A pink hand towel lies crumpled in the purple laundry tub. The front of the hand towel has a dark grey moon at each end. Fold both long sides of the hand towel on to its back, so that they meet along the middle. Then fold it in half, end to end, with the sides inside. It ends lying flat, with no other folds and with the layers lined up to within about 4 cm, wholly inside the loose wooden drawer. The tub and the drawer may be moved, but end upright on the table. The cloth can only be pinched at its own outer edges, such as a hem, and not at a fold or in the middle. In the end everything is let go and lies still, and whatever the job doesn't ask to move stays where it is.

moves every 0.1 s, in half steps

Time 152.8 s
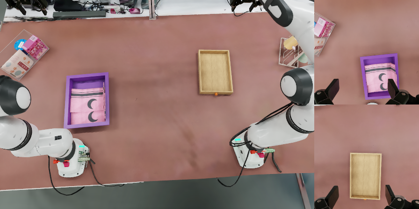C571 R601703442495600507600505501084e627650323 L364681421498600500600502497085e370645308

R474504488503490504500 L513524489500500500484
R450506475505482507500 L527550480500498500484
R426508464509474512500 L540572469499498502484
R433504461509478512500 L539562467
R431502451509476512495 L542560457502496501484
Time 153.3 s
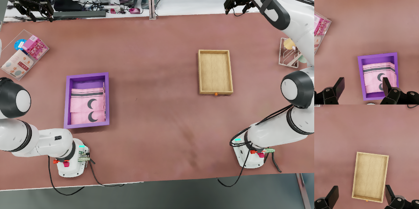C571 R592705440491599509599508512084e627649320 L368691420498600497600502497069e371644305

R429500447511474513495 L542560452504496502484
R421502445513470514500 L544568449504494502485
R436502454511476513500 L537556454
R436502451511476513500 L537560454504496500484
R431504451510476515500 L538562455504496500484
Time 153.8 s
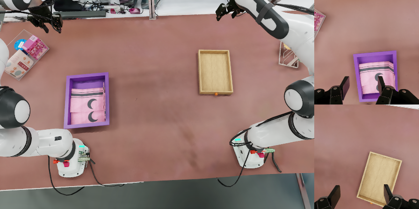C571 R580706433483598512595513529080e626647312 L374703415496600497600504499045e372643298

R424504447512472516500 L545570452503496499484
R436502454509478512500 L539556458
R435502453509476512500 L542558457504494497500
R430502453511474513500 L544560458504494497500
R422502451512472516500 L550568454504494497500
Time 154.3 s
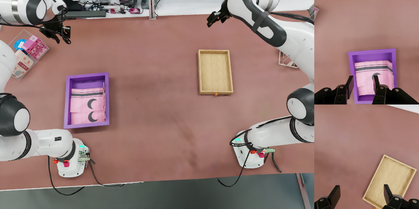C571 R567708426475596514588517545080e626647307 L381716409495600496600505500037e374642293

R437502456511478513500 L543554460504496497500
R436502454511478513494 L544556458504496497500
R433500452510474515494 L546558457505494496500
R424500447512472516494 L550564454505494496500
R440498456511478513500 L543552460504494497500
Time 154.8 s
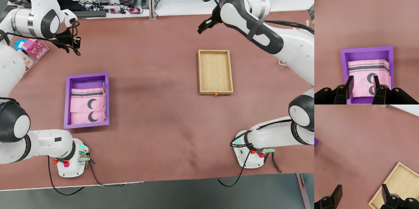C571 R554709420466593514578520559073e626646303 L388729404494600495600506501037e375642290

R437500456511478513500 L541552459504494497500
R434500455510476515500 L543556460504494497500
R425500450512472516500 L549564456505494496500
R439500457509478512500 L542550461505496496500
R437500456511476513500 L543552460504496497500
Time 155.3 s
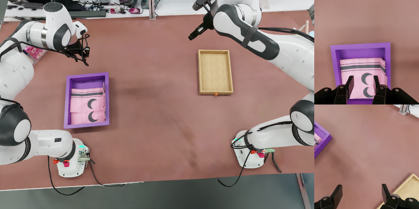C571 R543711414459590513567521571073e626646301 L394741399493600495600507503037e376642288

R434498455510476515500 L543554460504494497500
R425498450512472516500 L548562458504494497500
R441498458509478512500 L541550463504494497500
R439498457511478513494 L541554463504494497500
R433498456510476515494 L543558464502494496500
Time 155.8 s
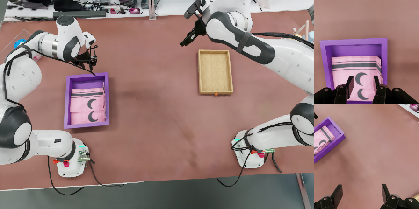C571 R531712407452587510554520582073e625646300 L400752393492600495600508504037e377642288

R423498453512472516494 L548566462502494496500
R439498462508478514500 L542556468502494496500
R434500462508478514500 L546560470500494496500
R429502463510476515500 L549566470500494496500
R419504460512472516500 L552574467500494496500
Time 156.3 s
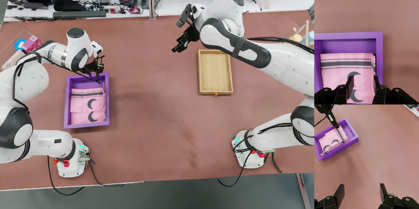C571 R518713399444583506537518591067e624646300 L407765387492600495599509506037e378642289

R430506469508478514500 L545562472500494496500
R426506469508476514500 L533540482500496496500
R420506467508474514500 L520518493
R411506463509470516500 L513504498
R401504460511468517494 L512498500
